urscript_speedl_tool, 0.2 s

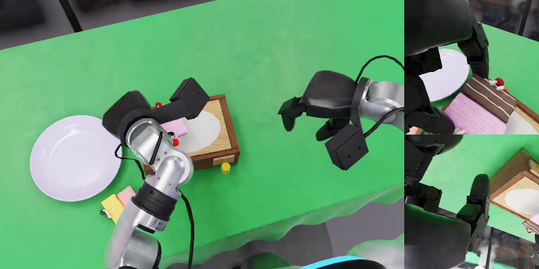R 189 595 269, -11 99 -5, -95 -9 29, 43, tips 13 54 133, 12 106 128, -32 41 64. L -90 622 291, 22 97 12, 48 0 -87, 60, tips 1 -50 124, 1 -120 133, -39 -44 57. Camera 771, 0 92 40, 100 0 0

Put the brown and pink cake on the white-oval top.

speedl(in_tool([0.000, 0.000, 0.000, 0.00, 0.00, 0.00]), a=5) # right
rq_move(122) # right
set_thumb([0.000, 0.000, 0.000]) # right
set_index([0.000, 0.000, 0.000]) # right
set_middle([0.000, 0.000, 0.000]) # right
speedl(in_tool([0.119, 0.003, 0.027, -0.05, -0.03, 0.48]), a=5) # left
rq_move(143) # left
set_thumb([0.000, 0.000, 0.000]) # left
set_index([0.000, 0.000, 0.000]) # left
set_middle([0.000, 0.000, 0.000]) # left
